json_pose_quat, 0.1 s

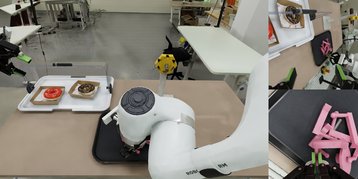R 276 1 38, 29 0 -96, 70 -68 21, 8. L 492 430 254, 2 -81 -58, -13 -58 81, 88. Camera -56 14 581, 79 -2 -62, -1 -100 2
{"right": {"position": [0.276, 0.001, 0.038], "rotation": [0.057, 0.907, 0.396, 0.133], "gripper": 0.008}, "left": {"position": [0.492, 0.430, 0.254], "rotation": [0.457, 0.887, -0.052, 0.040], "gripper": 0.088}}

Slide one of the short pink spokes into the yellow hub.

{"right": {"position": [0.273, 0.001, 0.073], "rotation": [0.057, 0.907, 0.397, 0.132], "gripper": 0.000}, "left": {"position": [0.492, 0.431, 0.254]}}
